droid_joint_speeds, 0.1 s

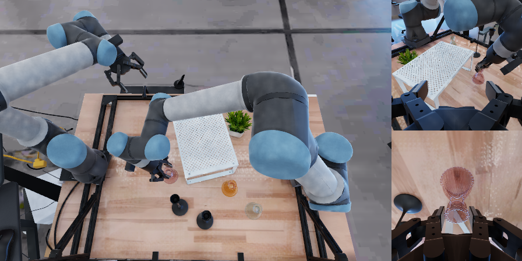R joints -201 -52 86 -97 -91 -2, -32 117 93, -7 -45 -89, 99 -14 0, 36. L joints -108 -97 121 -87 -149 121, 249 227 305, -64 -62 -45, -70 72 0, 85. Camera -283 -15 1031, 42 2 -91, 1 -100 -1

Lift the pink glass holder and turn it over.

[0.01, -0.06, -0.07, 0.15, 0.00, 0.01, 1.00, -0.15, -0.10, 0.14, -0.28, -0.07, -0.27, 0.00]
